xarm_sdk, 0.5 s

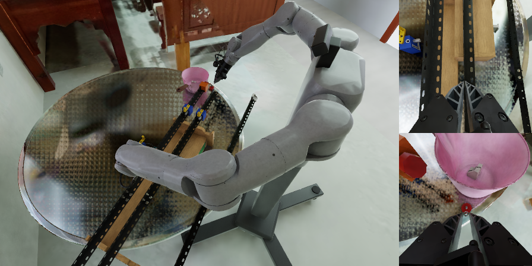R 501 -400 56, 40 23 -89, 50 -86 0, 11. L 461 317 107, 0 -31 -95, -100 1 0, 2. Camera 120 640 940, 26 -56 -78, -91 -42 0
right.set_servo_cartesian([501.2, -400.4, 56.2, 179.9, -27.2, 30.2])
right.set_gripper_position(115)
left.set_servo_cartesian([461.3, 316.8, 107.0, -180.0, -18.1, -90.4])
left.set_gripper_position(20)

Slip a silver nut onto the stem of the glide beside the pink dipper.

right.set_servo_cartesian([513.9, -392.9, 51.5, 180.0, -27.4, 30.3])
right.set_gripper_position(0)
left.set_servo_cartesian([461.2, 316.9, 107.0, -180.0, -18.1, -90.4])
left.set_gripper_position(0)
